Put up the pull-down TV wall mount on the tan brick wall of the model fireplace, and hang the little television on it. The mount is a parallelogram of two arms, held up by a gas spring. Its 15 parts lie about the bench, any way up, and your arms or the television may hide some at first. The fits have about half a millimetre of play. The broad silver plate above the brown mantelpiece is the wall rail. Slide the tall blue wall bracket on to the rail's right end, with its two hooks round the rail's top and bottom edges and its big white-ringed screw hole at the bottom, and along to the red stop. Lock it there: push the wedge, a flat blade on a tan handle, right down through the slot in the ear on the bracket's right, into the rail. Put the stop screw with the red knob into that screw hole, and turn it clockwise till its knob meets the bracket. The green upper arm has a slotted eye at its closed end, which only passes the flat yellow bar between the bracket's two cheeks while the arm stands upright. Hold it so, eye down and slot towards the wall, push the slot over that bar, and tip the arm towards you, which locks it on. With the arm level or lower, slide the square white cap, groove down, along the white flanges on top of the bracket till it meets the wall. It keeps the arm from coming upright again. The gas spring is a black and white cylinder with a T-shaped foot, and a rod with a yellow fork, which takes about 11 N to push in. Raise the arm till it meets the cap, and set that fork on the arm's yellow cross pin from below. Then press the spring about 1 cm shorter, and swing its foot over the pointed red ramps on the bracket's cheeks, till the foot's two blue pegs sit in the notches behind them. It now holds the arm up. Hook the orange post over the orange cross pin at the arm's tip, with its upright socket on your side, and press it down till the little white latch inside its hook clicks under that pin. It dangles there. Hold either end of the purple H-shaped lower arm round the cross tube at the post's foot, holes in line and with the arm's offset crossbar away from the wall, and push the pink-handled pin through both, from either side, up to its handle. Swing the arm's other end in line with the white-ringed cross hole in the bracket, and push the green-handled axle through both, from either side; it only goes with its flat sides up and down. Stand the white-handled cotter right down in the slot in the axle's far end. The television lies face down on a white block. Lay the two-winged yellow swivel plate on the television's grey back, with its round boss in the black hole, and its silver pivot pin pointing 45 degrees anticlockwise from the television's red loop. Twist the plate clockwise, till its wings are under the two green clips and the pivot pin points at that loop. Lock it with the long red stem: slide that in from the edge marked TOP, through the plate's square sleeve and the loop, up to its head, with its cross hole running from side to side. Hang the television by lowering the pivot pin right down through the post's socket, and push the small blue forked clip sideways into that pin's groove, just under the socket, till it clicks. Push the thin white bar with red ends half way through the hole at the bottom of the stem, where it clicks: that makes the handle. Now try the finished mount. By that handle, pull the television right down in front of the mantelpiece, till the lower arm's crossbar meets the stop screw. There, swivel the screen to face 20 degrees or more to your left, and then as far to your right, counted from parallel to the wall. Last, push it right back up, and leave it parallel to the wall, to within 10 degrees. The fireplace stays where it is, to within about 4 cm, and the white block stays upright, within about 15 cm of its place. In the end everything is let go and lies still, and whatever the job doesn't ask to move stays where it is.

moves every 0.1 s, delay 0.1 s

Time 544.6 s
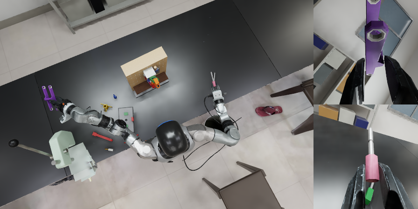C578 R585768344482507598592465519015e598743259 L372715305413509548464422449024e448735270

R457480500514475486490 L510430489505497534490
R458480500514475486490 L515432489505497534490
R458481499514475487490 L522436490505498534490
R459481499514476487490 L525440488504498534490
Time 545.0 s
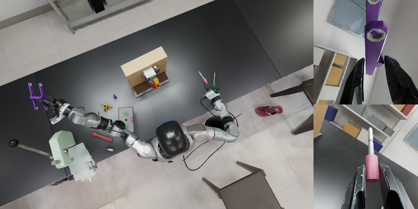C578 R568759345449495586572442539015e598744265 L373692300416468543501419442024e447734268

R459481499514476487490 L530446487503497535490
R460482500513476486490 L533454488502496534490
R460482500513476487490 L537463491499495534490e498508497
R461483500513476487490 L540468491497495533490
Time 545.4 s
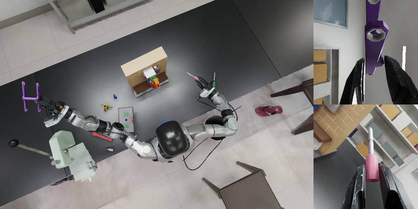C578 R554752345427492568550426545015e597744273 L380677295430440538530427439024e445735266

R462483500513476487490 L541481494493493533490
R462484500512476486490 L542491498490492532490
R463486500512477487490 L541504507487491530490
R464487501511478487490 L540511512485491529490
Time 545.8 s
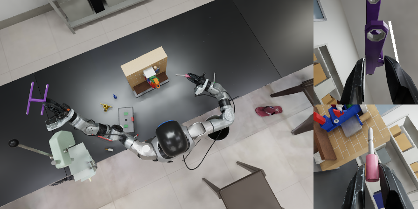C578 R537743345407497538519410540015e592743288 L393672292455419539563441450023e444741262

R468488502510480488490 L535522517482490527490
R471490502508481489490 L532527520480490525490
R476492502507484491490 L528534522478491523490
R479492502506486492490 L526538522477491522490
